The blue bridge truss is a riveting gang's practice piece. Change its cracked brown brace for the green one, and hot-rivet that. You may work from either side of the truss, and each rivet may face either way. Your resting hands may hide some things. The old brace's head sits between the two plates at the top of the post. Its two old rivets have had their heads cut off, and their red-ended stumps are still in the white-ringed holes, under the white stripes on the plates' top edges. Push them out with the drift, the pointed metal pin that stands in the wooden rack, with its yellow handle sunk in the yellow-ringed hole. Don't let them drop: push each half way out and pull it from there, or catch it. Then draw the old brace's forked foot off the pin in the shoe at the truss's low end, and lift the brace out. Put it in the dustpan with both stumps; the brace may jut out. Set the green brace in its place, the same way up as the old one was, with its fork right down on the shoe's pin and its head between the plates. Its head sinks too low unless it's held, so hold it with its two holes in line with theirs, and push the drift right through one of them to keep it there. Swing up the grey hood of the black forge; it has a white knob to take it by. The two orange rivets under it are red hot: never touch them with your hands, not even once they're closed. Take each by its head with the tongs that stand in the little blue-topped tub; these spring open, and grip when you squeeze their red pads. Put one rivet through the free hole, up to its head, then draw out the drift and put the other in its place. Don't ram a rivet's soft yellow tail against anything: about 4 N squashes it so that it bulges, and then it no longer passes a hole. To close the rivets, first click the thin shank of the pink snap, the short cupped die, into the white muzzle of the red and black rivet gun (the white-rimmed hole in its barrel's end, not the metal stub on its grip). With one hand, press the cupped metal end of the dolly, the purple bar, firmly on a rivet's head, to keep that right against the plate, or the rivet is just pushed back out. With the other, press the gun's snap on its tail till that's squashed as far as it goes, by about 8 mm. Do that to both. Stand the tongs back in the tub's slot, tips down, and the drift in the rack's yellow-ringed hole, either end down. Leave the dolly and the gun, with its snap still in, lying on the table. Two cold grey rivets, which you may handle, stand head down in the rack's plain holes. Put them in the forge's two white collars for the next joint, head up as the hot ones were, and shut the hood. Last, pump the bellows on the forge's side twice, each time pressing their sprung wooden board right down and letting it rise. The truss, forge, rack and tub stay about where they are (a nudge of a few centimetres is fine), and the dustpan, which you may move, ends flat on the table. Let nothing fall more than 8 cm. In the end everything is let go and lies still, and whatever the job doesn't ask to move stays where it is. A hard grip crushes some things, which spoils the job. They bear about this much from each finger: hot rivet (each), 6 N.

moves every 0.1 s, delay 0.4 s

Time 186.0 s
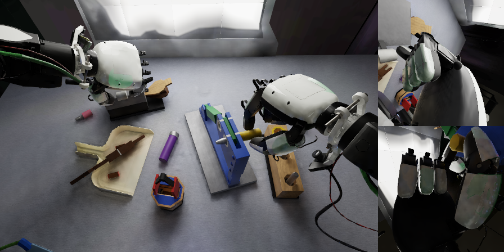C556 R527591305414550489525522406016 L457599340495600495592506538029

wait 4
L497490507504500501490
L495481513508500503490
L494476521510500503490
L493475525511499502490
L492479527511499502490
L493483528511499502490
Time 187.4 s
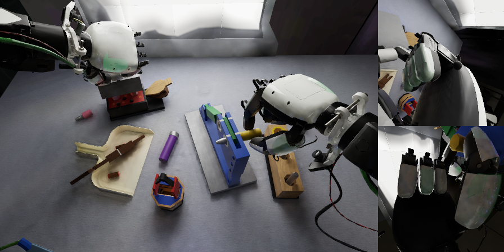C556 R527591305414550489525522406016 L454590348491599508593505537024

L492503529509499503490
L493506527508499502490
L496506517505499501490
L498507513504499501490
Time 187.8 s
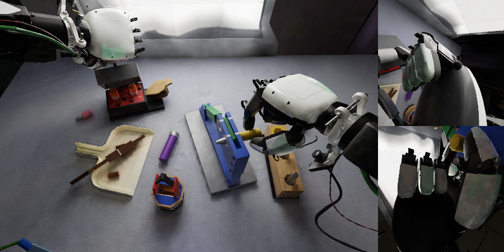C556 R527591305414550489525522406016 L451586360487596524593503537024

L498507513504499501490
L497507513504499501490
L497507511504499500490
L498505507
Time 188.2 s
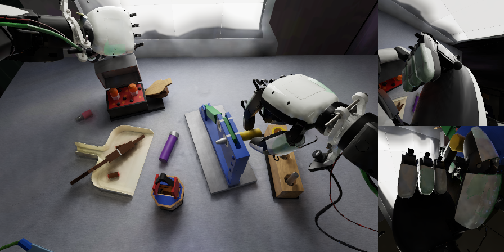C556 R527591305414550489525522406016 L449587369484593534593502537024

L499505506501499500490
L499505506501499500490
L499505507502499500490
L498505507503499500490
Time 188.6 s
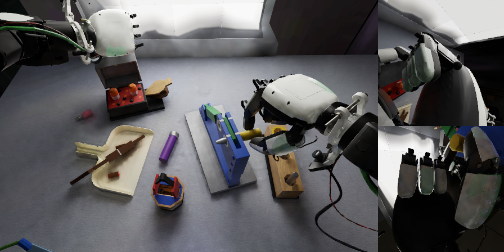C556 R527591305414550489525522406016 L448589373483590540593501538024

L499505506
L500503503
hold
hold
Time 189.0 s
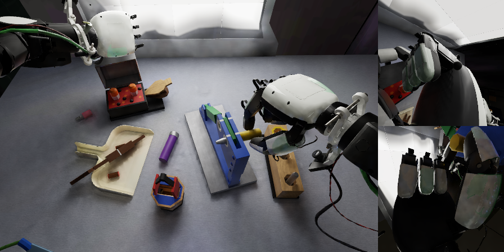C556 R527591305414550489525522406016 L447590376482589542593501538024

hold
L500501501500499500521
L500501500500499500521
L500501500500499500515
